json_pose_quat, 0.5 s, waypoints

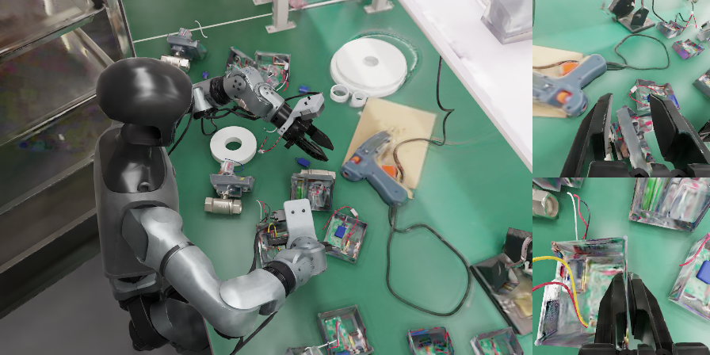R 263 -101 53, 8 67 -73, 99 -14 -2, 2. L 369 24 143, 62 -65 -43, -63 -75 22, 34. Camera 74 -572 972, 15 56 -82, 96 -27 0
{"right": {"position": [0.263, -0.101, 0.053], "rotation": [0.246, -0.705, -0.608, -0.269], "gripper": 0.002}, "left": {"position": [0.369, 0.024, 0.143], "rotation": [0.267, 0.813, -0.235, 0.461], "gripper": 0.034}}

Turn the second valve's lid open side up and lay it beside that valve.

{"right": {"gripper": 0.000}, "left": {"position": [0.345, 0.122, 0.057], "rotation": [0.127, 0.875, -0.396, 0.247]}}
